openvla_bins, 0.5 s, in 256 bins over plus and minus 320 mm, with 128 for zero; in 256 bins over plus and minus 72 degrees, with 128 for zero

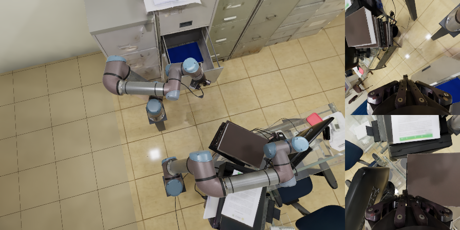R 660 228 1182, 8 27 96, -89 -41 19, 1. L 222 -213 1229, 42 18 89, -80 -38 46, 0. Camera 2306, 0 -24 -97

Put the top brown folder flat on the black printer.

128 128 128 128 128 128 1 140 190 121 109 158 119 106
